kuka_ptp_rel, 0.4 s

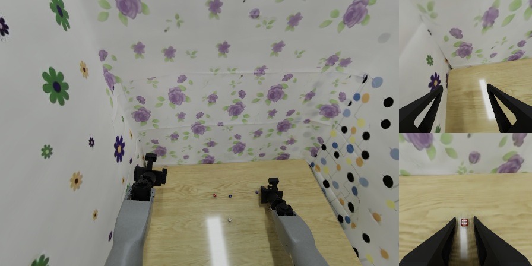R joints 1 -10 2 66 -9 -7 3, 607 -294 24, 85 2 -53, 2 -100 -1, 35. L joints -5 8 -1 -98 0 41 1, 605 275 209, 79 6 -60, -4 -99 -14, 89. Torso joints -100. Base. Camera 156 60 930, 69 0 -73, 0 -100 0

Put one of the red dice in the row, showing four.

R: PTP_REL {A1 -0.63, A2 0.10, A3 0.08, A4 -1.95, A5 0.06, A6 1.31, A7 0.00}
R: GRIP(35.3)
